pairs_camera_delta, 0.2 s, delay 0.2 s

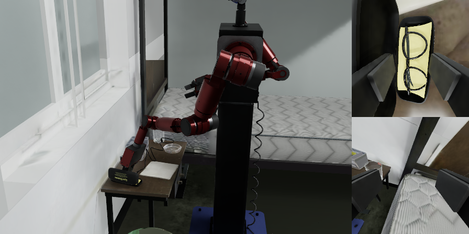R 69 -154 2299, -91 32 26, 2 -61 80, 78. L -235 265 1792, -37 89 26, 31 -15 94, 47. Camera 913, 0 -94 -34

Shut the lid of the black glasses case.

R: grip=-1 | L: position x=+4 y=-56 z=-4 rotation rx=+3.5 ry=+1.8 rz=-0.6 grip=+31
